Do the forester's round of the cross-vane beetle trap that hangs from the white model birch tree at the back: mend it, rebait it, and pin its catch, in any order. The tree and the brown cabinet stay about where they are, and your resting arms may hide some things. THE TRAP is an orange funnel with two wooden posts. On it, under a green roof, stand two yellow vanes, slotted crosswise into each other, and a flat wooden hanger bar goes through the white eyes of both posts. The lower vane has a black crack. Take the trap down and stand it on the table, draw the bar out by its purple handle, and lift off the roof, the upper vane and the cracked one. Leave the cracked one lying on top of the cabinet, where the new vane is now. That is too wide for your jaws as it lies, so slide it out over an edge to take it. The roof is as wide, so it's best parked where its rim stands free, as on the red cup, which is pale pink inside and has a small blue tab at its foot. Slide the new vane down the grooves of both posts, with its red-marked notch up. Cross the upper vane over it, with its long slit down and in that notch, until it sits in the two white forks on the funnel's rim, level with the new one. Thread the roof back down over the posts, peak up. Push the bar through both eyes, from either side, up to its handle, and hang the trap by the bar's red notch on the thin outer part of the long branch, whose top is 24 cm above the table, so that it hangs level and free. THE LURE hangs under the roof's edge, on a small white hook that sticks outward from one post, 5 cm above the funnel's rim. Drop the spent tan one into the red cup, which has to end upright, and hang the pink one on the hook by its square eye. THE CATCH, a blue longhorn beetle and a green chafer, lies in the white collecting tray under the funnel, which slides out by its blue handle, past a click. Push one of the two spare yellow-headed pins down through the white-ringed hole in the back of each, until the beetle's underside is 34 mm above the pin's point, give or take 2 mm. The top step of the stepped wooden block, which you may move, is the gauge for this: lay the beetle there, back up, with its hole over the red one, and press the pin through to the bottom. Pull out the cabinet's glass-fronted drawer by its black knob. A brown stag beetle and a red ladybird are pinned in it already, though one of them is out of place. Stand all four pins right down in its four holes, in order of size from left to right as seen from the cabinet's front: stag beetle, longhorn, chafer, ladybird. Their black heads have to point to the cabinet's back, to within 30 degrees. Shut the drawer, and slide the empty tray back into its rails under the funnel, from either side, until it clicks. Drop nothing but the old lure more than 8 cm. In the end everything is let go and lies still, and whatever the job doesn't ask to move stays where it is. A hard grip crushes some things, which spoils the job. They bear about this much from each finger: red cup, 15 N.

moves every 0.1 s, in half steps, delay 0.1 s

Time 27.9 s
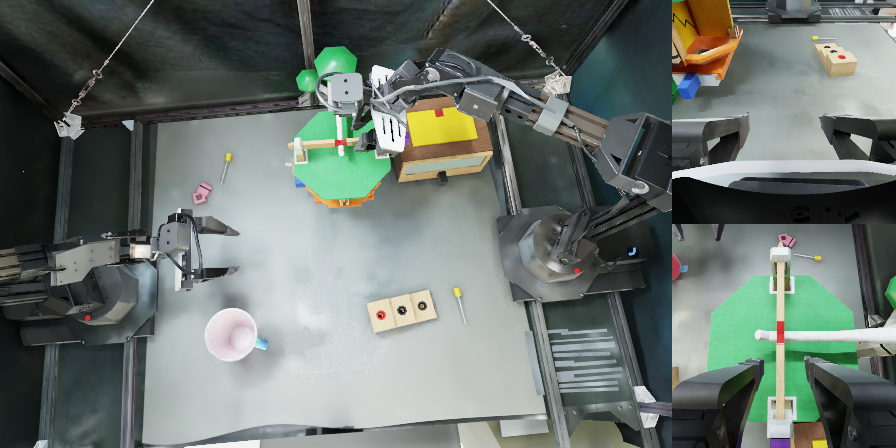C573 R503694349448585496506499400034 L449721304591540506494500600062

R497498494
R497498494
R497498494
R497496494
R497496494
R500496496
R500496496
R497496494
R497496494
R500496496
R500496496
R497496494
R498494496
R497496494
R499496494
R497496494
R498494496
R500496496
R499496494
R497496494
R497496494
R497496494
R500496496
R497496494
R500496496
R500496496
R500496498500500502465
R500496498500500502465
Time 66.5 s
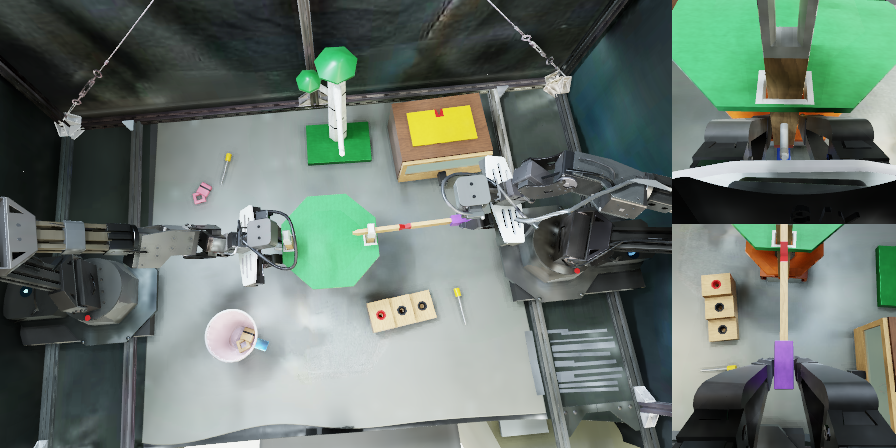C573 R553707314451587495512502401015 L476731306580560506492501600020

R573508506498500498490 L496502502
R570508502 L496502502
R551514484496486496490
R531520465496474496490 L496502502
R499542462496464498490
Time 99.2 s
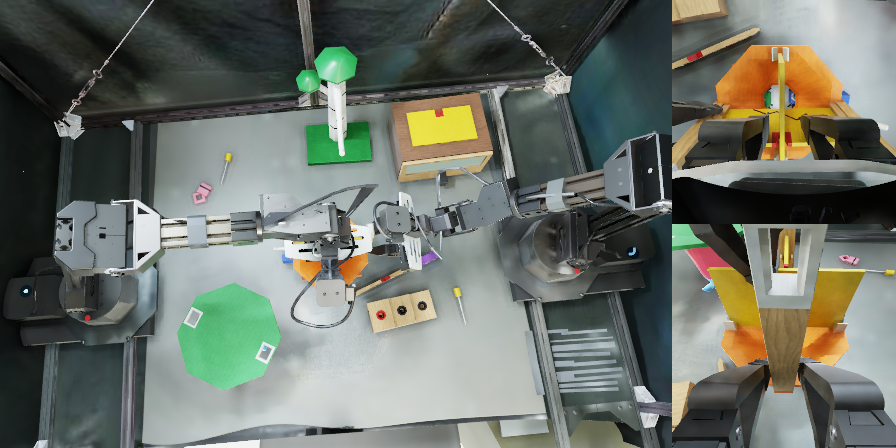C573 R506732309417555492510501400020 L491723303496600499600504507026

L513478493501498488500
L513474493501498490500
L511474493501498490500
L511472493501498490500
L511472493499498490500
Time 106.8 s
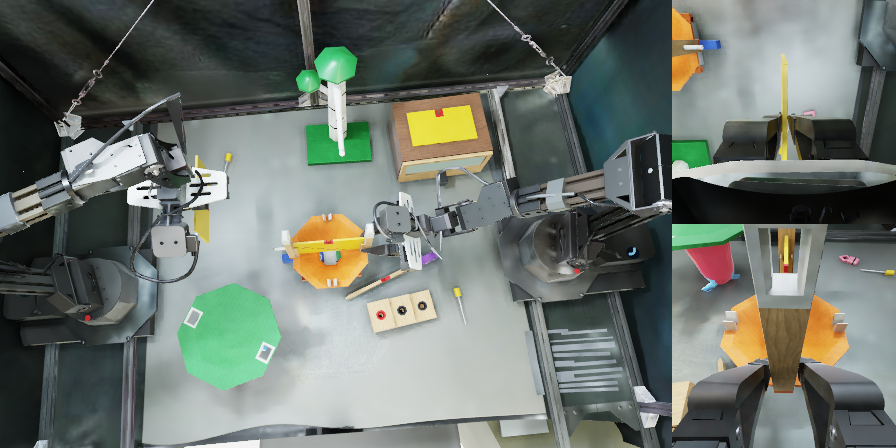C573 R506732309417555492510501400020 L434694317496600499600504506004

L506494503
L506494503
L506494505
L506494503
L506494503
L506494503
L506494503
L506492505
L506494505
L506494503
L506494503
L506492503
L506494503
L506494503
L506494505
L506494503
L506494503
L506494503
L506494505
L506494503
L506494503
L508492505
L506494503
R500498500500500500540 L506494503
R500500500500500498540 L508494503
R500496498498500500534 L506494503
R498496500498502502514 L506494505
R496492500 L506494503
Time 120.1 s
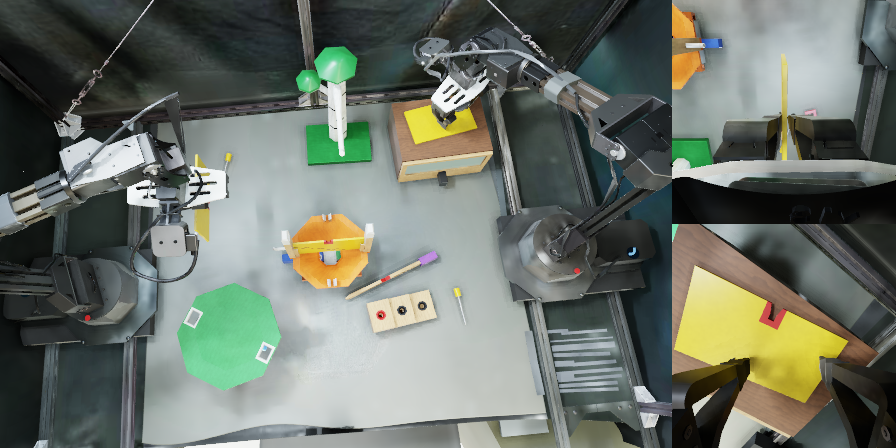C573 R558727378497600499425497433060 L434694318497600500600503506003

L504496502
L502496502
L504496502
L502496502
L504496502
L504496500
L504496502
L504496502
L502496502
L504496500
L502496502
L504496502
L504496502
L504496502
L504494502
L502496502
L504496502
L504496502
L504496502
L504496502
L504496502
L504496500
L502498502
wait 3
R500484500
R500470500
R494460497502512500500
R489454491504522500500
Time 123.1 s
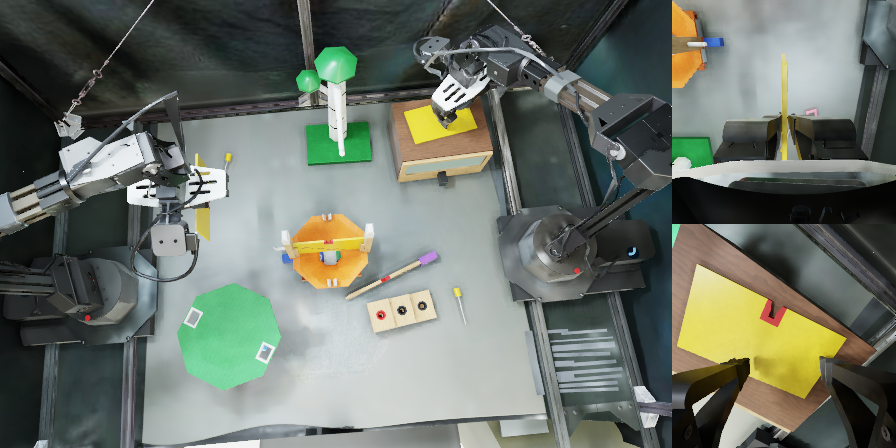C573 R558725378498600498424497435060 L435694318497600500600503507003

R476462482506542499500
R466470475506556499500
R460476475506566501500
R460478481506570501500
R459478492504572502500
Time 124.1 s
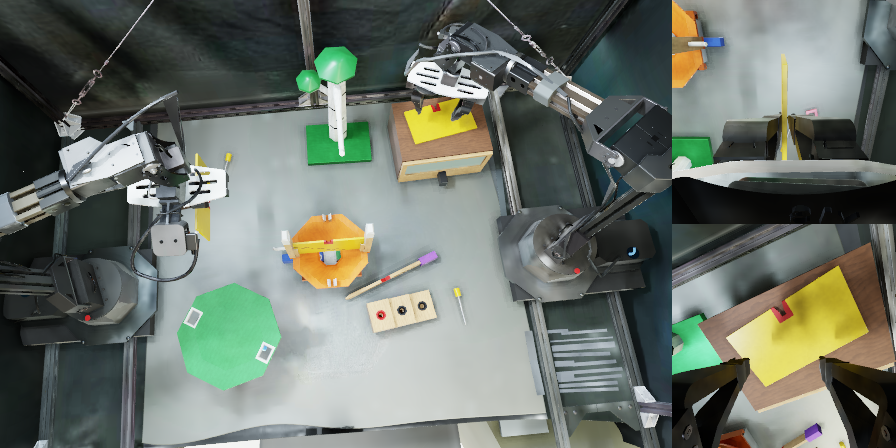C573 R546719375501600502406500534060 L435694318498600500600502507003

R462490507500572500500
R464490505502572500500
R462490501502572500500
R464490499500572498500
R466488501500570498500
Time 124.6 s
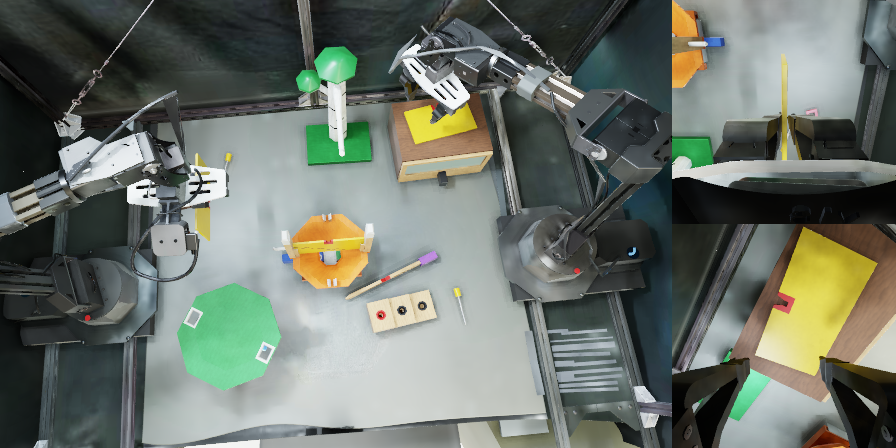C573 R538718377502600501444500583060 L435694318498600500600502507003

R466488501502568498500
R472492500502560498500
R474496498502550500500
R482510498502534498500
R486520497502522500500
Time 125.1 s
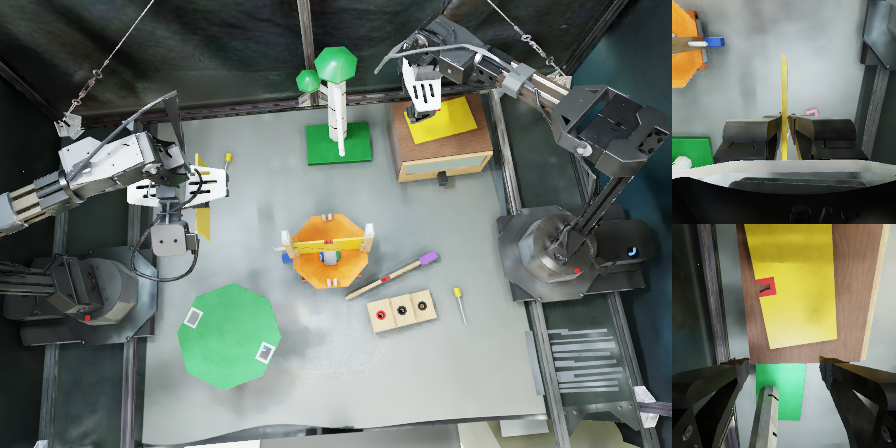C573 R533718378504600500492500600060 L435694318498600500600502507003

R488526497502508500500
R495534494
R501524492
R501512490
R501504490
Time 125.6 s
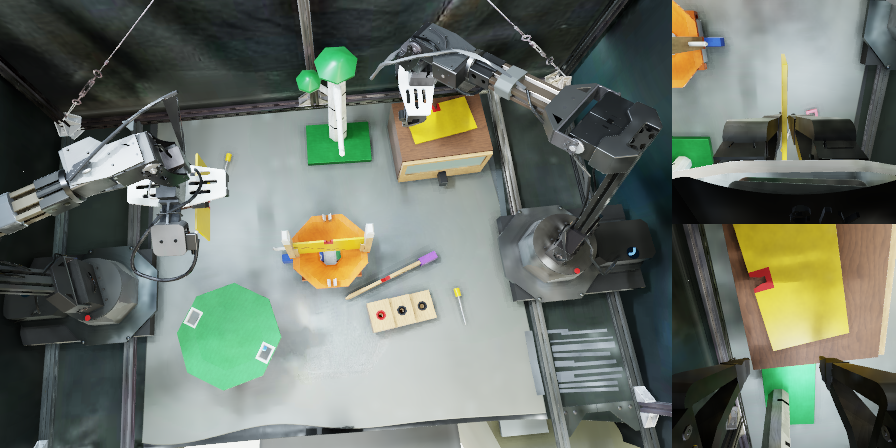C573 R531723379503600501499499600060 L435694318498600500600502507003

R501504490
R501502490
R501502490
R501502490
R501502490
R501502490
R501502490
R501500492
R501500494
R502498498
hold
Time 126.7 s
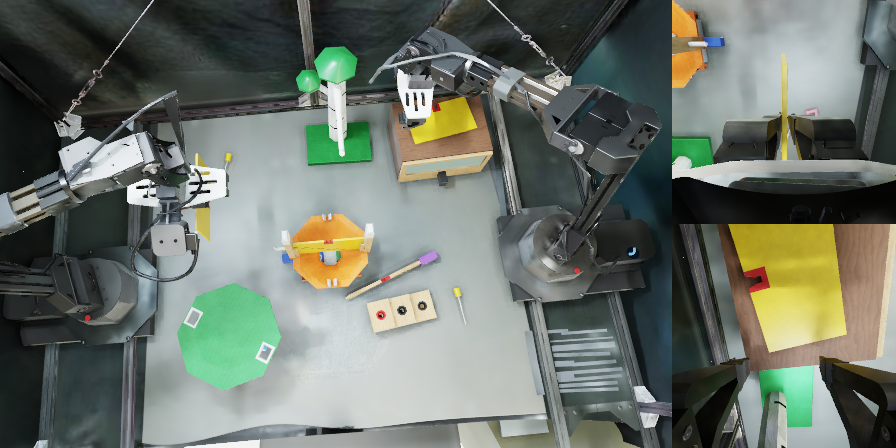C573 R531724378504600500498500600060 L435694318498600500600502507003

R502496498
R500496498
hold
R502496498
R500496500
hold
R500496500
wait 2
R500496500
R500496500
R502502498
R503506494500502500500
R505510494
R503510494
R502510498
R500508498
R500510498
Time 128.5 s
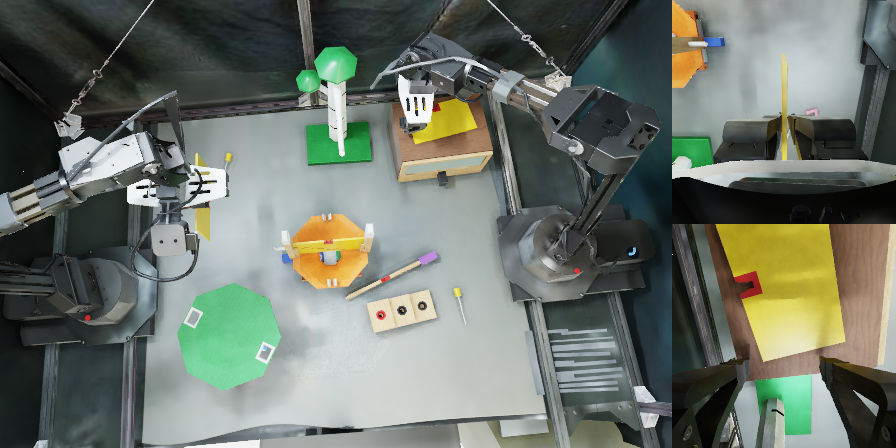C573 R532727377505600500499500600060 L435694318498600500600502507003

R500514498
R502514498
R500514500
R498516502
R500500500
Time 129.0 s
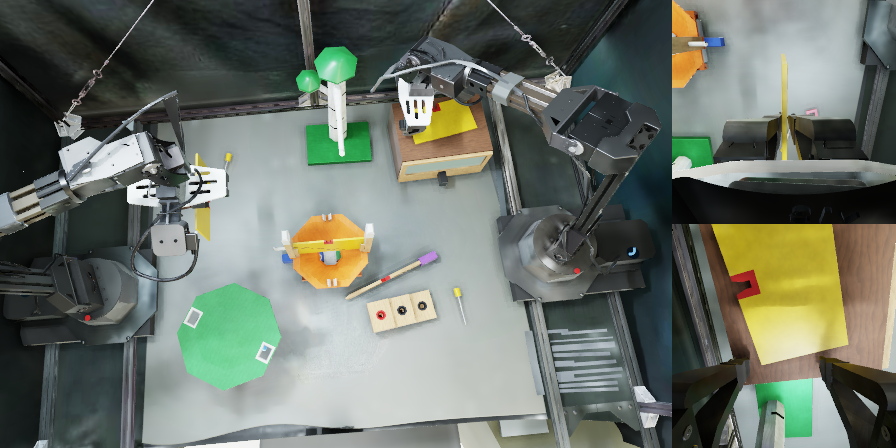C573 R532728377504600501499499600060 L435694318498600500600502507003

R500500500
hold
hold
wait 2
R505502490500494502500
R510504477500490502500
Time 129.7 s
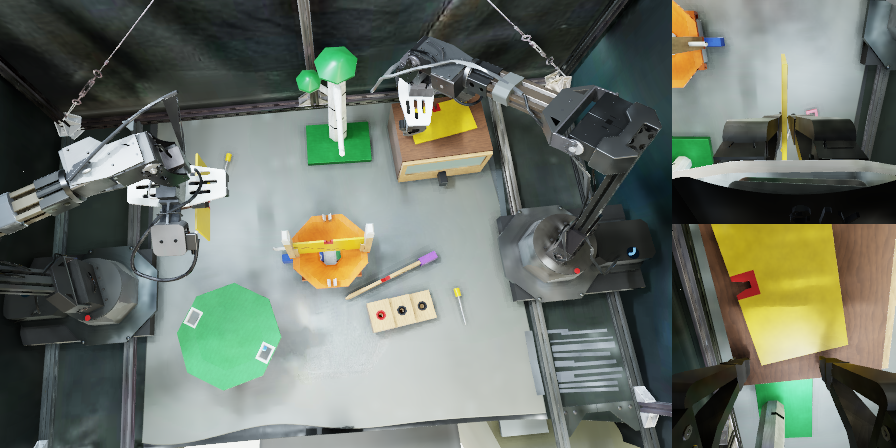C573 R532728377504600501498499600060 L435694318498600500600502507003

R517504466500478500500
R517504460498470500500
R518504458498464500500
R521502460500464500500
R523504462500464500500
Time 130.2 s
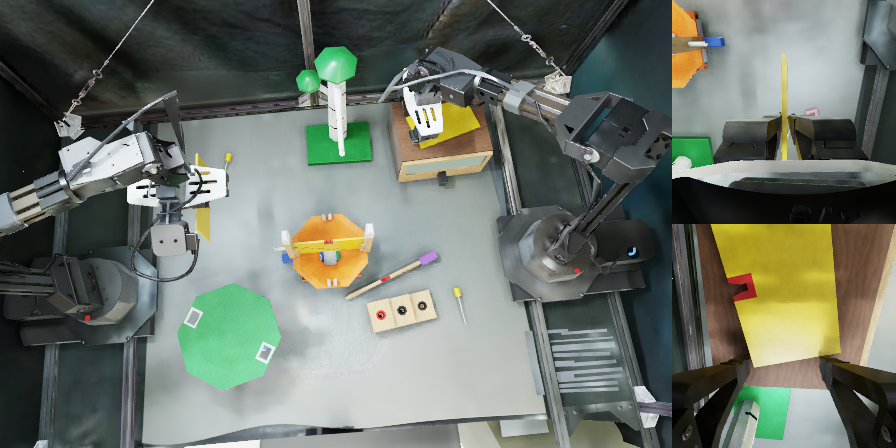C573 R535728371503600502479499598060 L435694318498600500600502507003

R523502462500464500500
R525502466500464500500
R527502468500466500500
R529502469500466500500
R530502471500464500500
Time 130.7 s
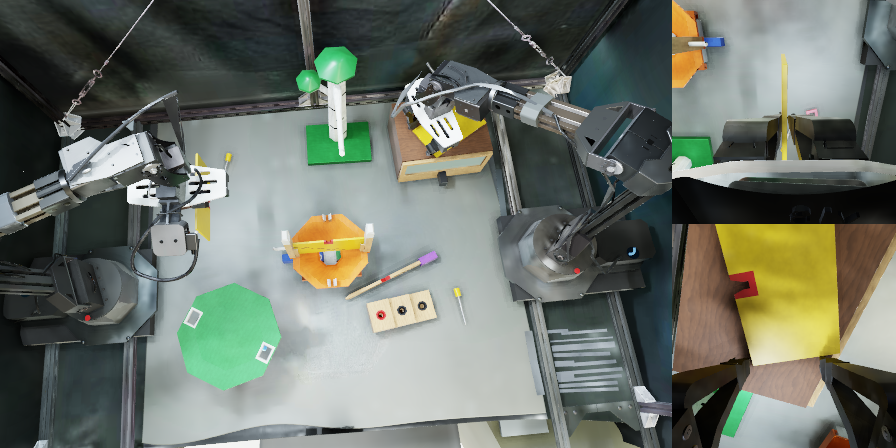C573 R540728364503600502453499588061 L435694318498600500600502507003

R530502473500464500500
R532502477500464500500
R534504477500466500500
R534502481500468500500
R533502487500472500500
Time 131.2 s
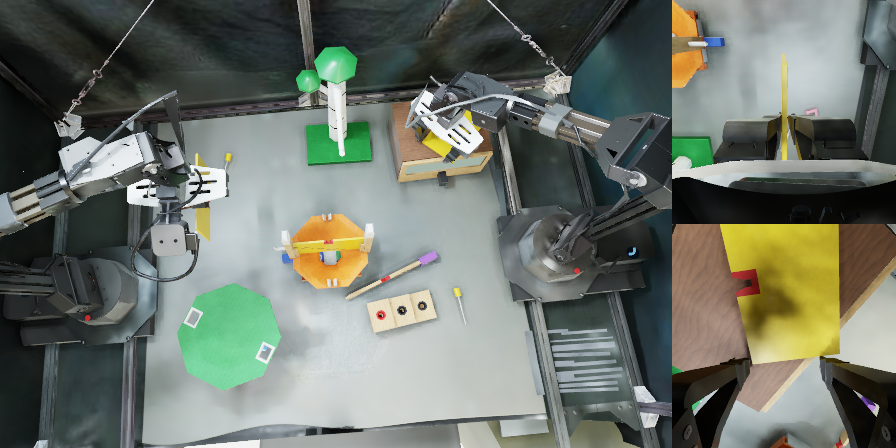C573 R546728358502600503429499570061 L435694318498600500600502507003

R529502491500478500500
R528504494500482500500
R526504494500482500500
R522504496500484500500
R518502496500486500500
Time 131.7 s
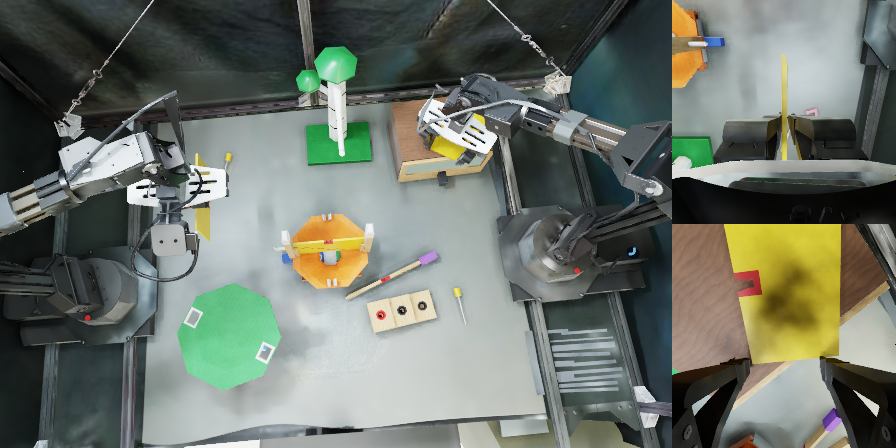C573 R551728356501600503416499555061 L435694318498600500600502507003

R508490497500492500500
R500478498
R504468504500486500500
R509460513502474502500
R520468520502452502500
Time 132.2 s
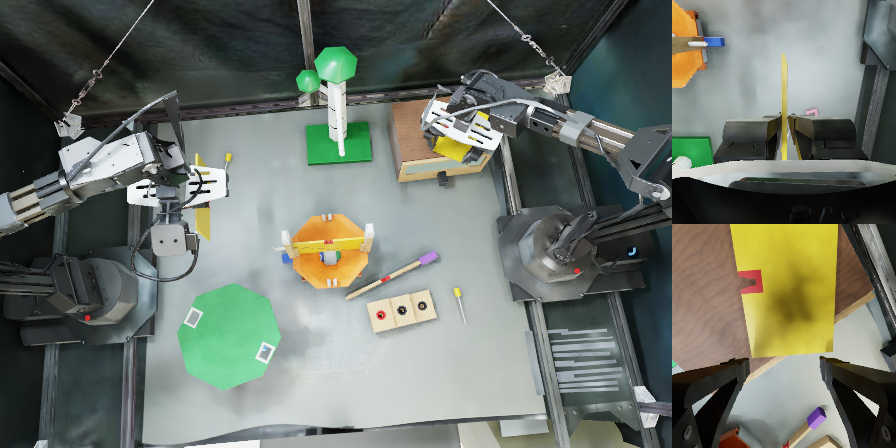C573 R553724355502600502410501544061 L435694318498600500600502507003

R531478529500438502500
R535484533500430502500
R537486535500428502500
R535488535502428504500
R535490535502428504500
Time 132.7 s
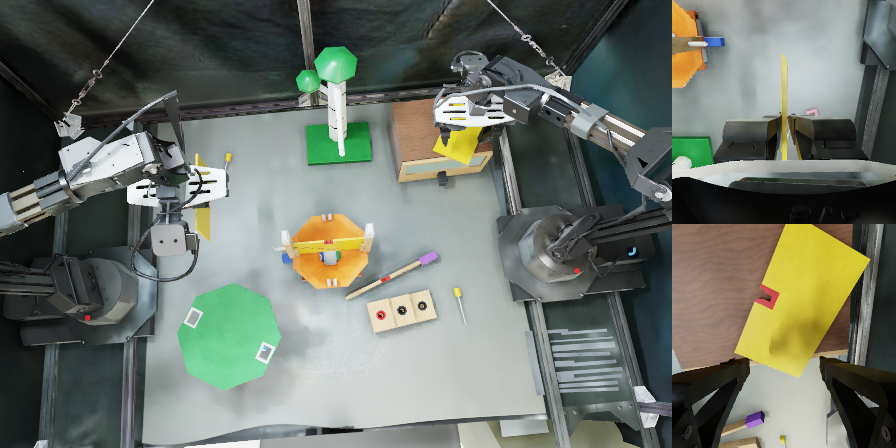C573 R561721361501600502401501487061 L435694318498600500600502507003

R537488535502428504500
R537486535502428502500
R537482533502426504500
R537482533504426504500
R535484533502428504500
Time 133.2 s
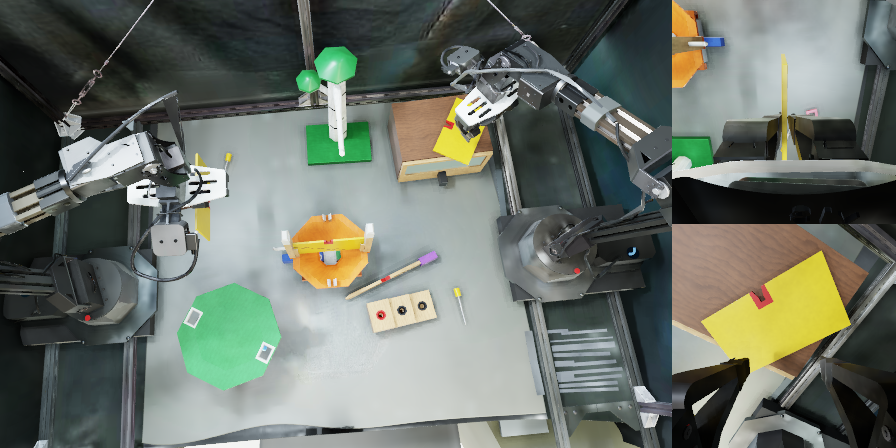C573 R569719367499600501423500436061 L435694318498600500600502507003

R535484531502430504500
R531488529502440504500
R526494526502448504500
R518508521502464504500
R512520517502478502500
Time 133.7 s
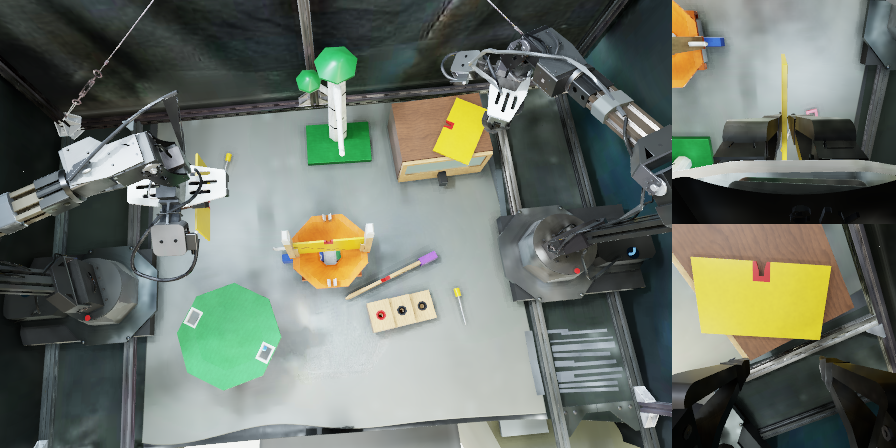C573 R577717372498600501466500406061 L435694318498600500600502507003

R505532512500490502500
R502544504
R504534500
R502520500
R504512500
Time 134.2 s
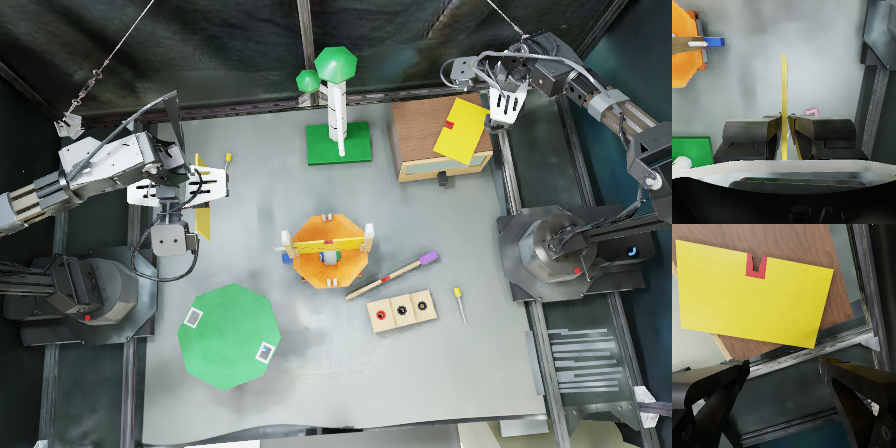C573 R578722374497600502473501404061 L435694318498600500600502507003

R502510500
R502510498
R502510498
R502510498
R502508498
R502508498
R502508498
R502510498
R502508498
R502508498
R502510498
R502508498
R502508498
R502508498
R502510498
R502508498
R502510498
R502508498
R502510498
R502508498
R502508498
R502508498
R503512494498506500500
R505514488498510500500
R507516485498512500500
R505514486498514502500
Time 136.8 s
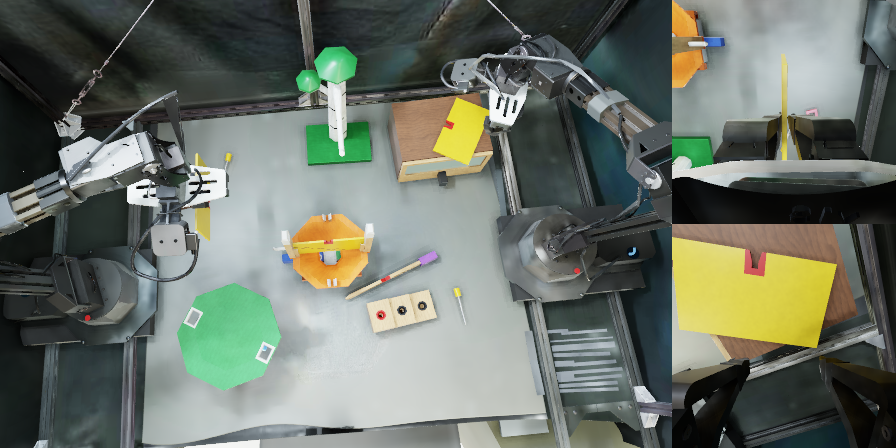C573 R578723373497600501470500405061 L435694318498600500600502507003

R505512486498514502500
R503512488498512502500
R503512488498512502500
R503514486498514502500
R503512488500512502500
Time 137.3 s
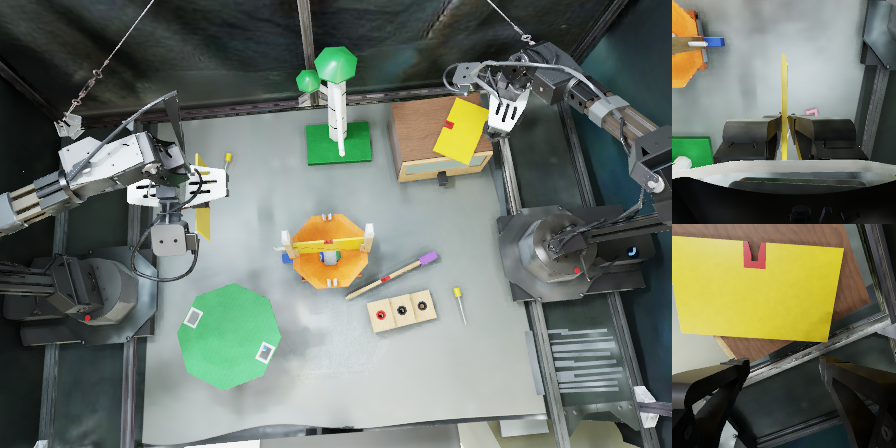C573 R579725371497600500462499407061 L435694318498600500600502507003

R503514490500510502500
R503518490500508502500
R501516492498508502500
R501518494498506500500
R500518496
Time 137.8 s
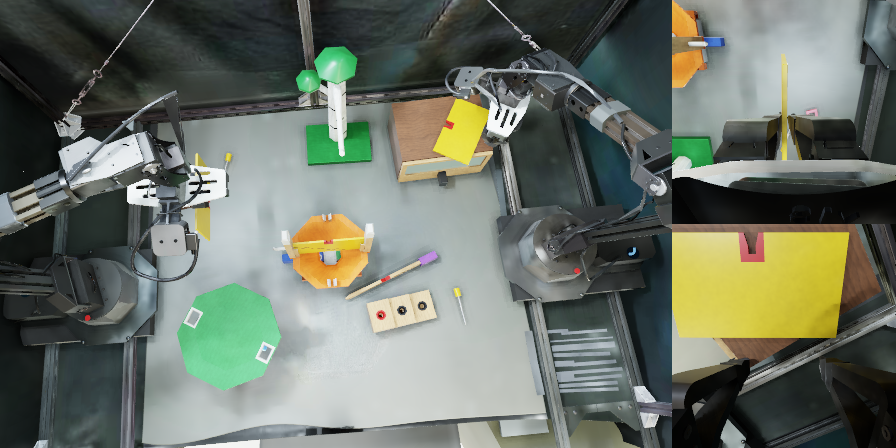C573 R580728369497600501457500410061 L435694318498600500600502507003

R500520496
R500522498
R500500500500500500500
hold
hold
hold
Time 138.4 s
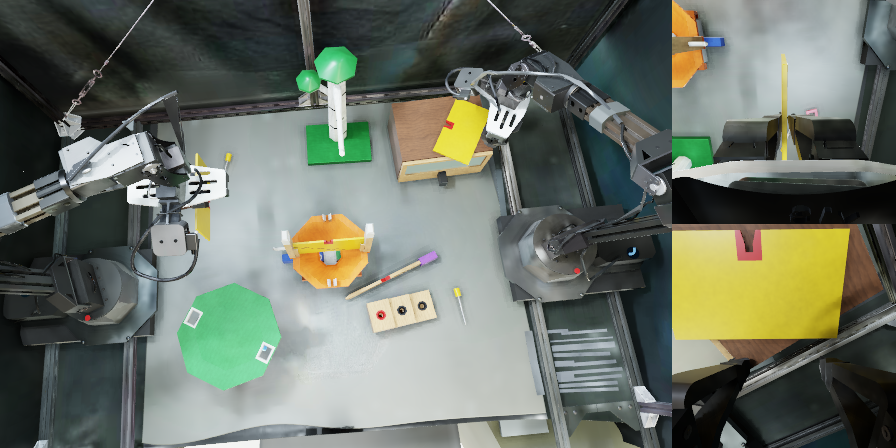C573 R580728369497600501457500410061 L435694318498600500600502507003

hold
R487502507
R475504512500498502500
R470502521500488502500
R470502527500478502500
R474502528500470500500
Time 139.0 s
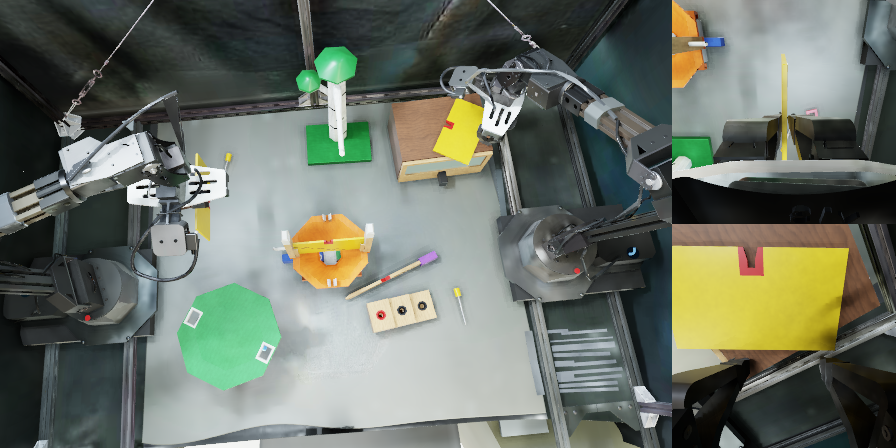C573 R577728371497600501460500408061 L435694318498600500600502507003

R473502532500468502500
R473502530500466502500
R470502529500466502500
R468502527502464502500
R466502525500464500500
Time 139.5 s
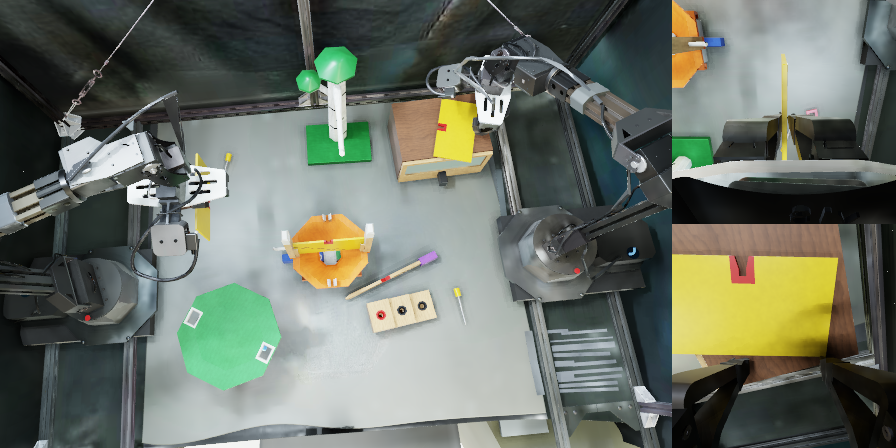C573 R572728378497600500488500401061 L435694318498600500600502507003

R464502523500464500500
R464504521500464502500
R461504517498464502500
R459506516498464502500
R457508510498464500500
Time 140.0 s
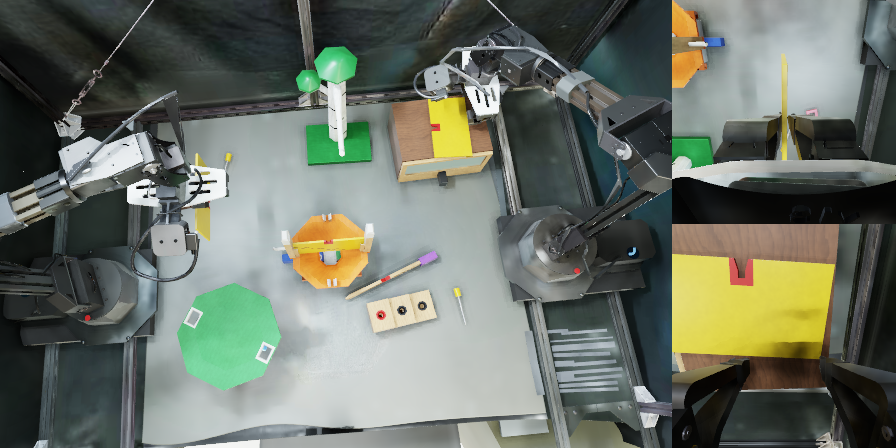C573 R566728383497600500513501401061 L435694318498600500600502507003

R455508508498462500500
R452508502496462500500
R452508502496462502500
R452508502498464502500
R452508498498466502500
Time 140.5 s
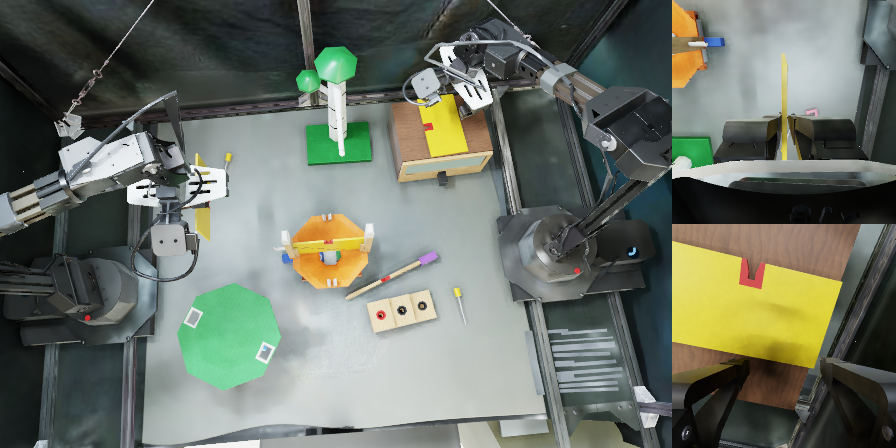C573 R559727386498600499540500408061 L435694318498600500600502507003

R463508495498476502500
R467510495498480502500
R465508495498480502500
R469508495498486502500
R469508493498486502500
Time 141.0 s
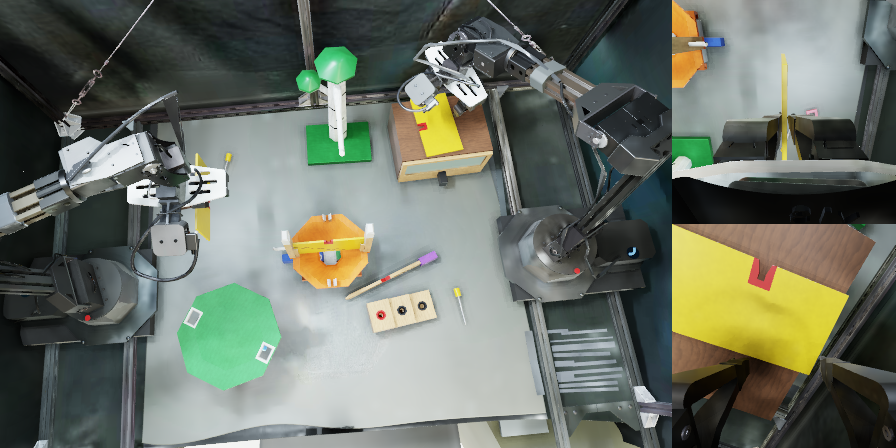C573 R555727387498600499555500416061 L435694318498600500600502507003

R469508491498484502500
R469510491498484502500
R469508493498484502500
R467508491496482502500
R469508491498484502500
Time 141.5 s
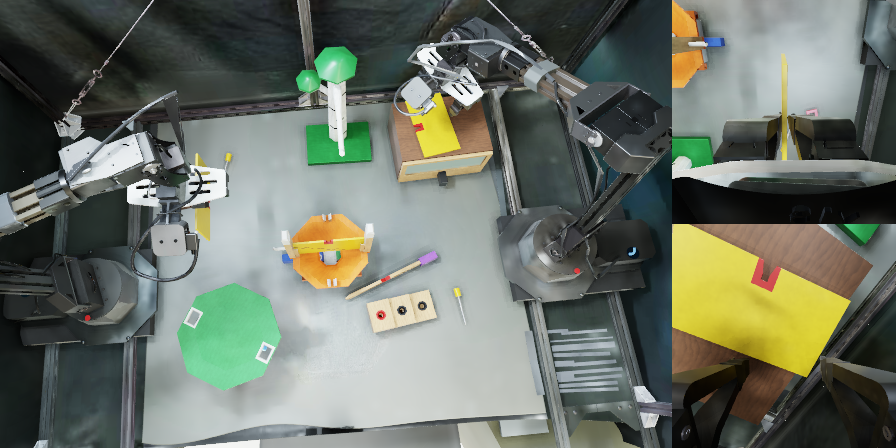C573 R551728387498600499564500423061 L435694318498600500600502507003

R477508488498490502500
R485504491
R490502495
R490502495
R491504493
R491504493
R490502495
R489502493
R490504495
R490502495
R492490497
R496480498
R494464497498508502500
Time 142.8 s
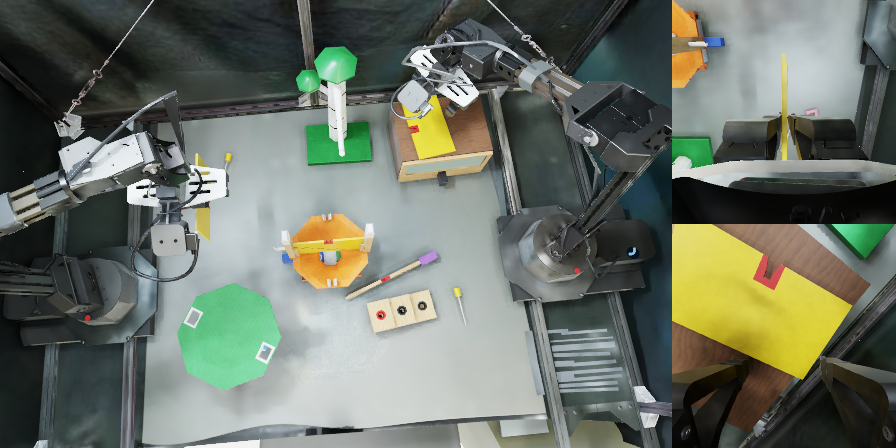C573 R549728386498600497567499425061 L435694318498600500600502507003

R493452493500518502500
R492458481502544502500
R489468471502562502500
R489476465502572502500
R492482459500574502500
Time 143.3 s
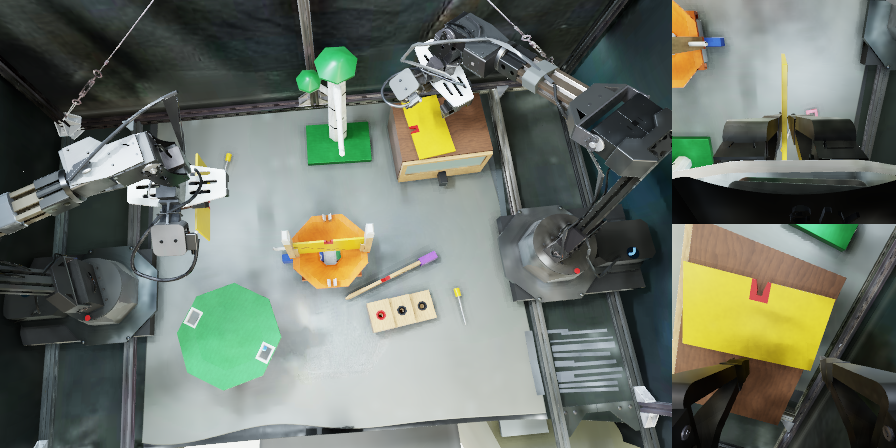C573 R548722383498600498540499408061 L435694318498600500600502507003

R494484456502576500500
R494486456502576500500
R494486456502576500500
R494486458502576502500
R494488458500576502500
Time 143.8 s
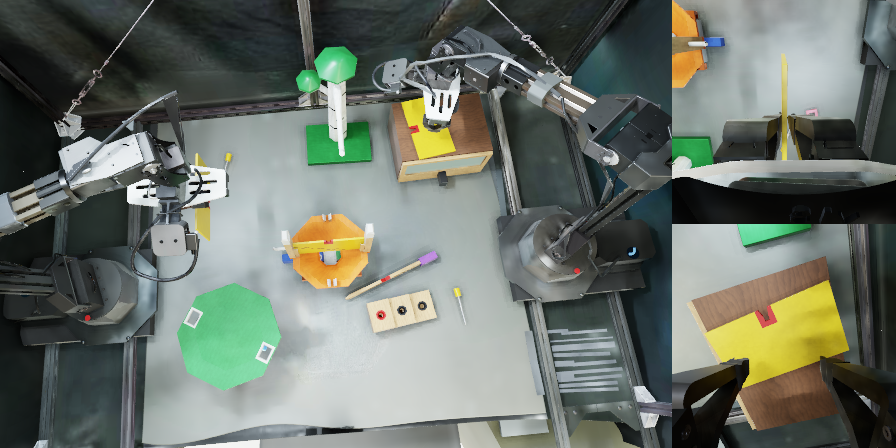C573 R546720374499600500478500403061 L435694318498600500600502507003

R492488459502576502500
R492490457502576502500
R494488458502576502500
R495490460502576502500
R495490460502576502500
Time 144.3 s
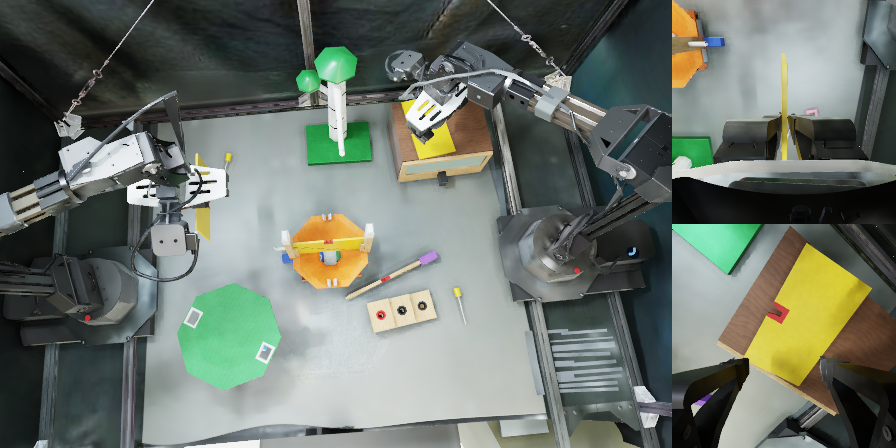C573 R544718364499600502420501441061 L435694318498600500600502507003

R495492460500574502500
R497490460502572500500
R497494466502564500500
R497498470502554500500
R500510480500538502500
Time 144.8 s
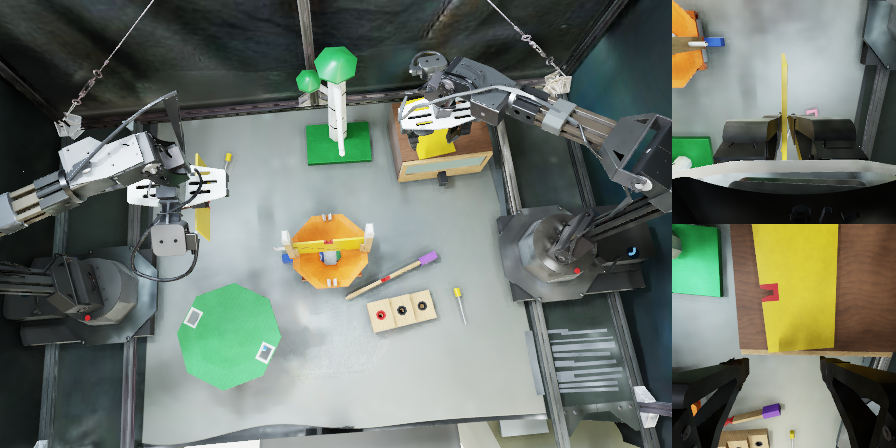C573 R543717357501600503401501489061 L435694318498600500600502507003

R501522484500526502500
R501530492500514502500
R501534494
R502524498
R502514498
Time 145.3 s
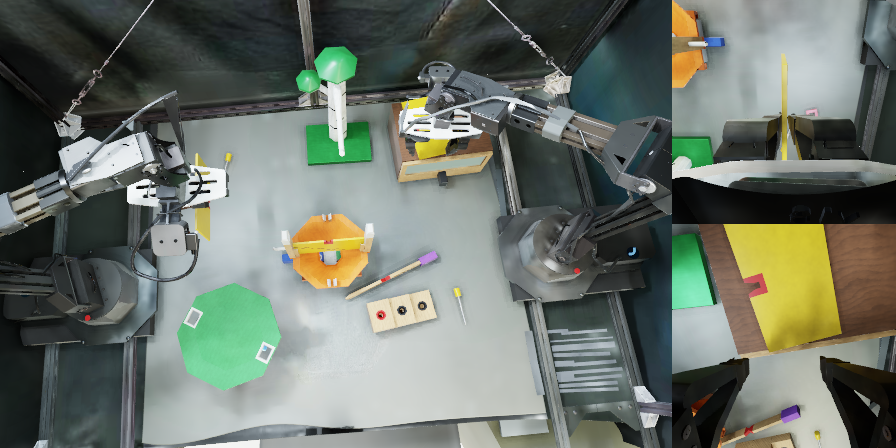C573 R542722354500600503400500504061 L435694318498600500600502507003

R502508498
R500506498
R502506498
R502506498
R502506498
R502506500
R502506498
R502506498
R502506498
R502506498
R502506498
R502506498
R502506498
R502506500
R502506500
R502506498
R502506498
R502506498
R502504498
R502506498
R502504500
R502504498
R502504500
R504508500500500498500
R506514499
R506516499500500496500
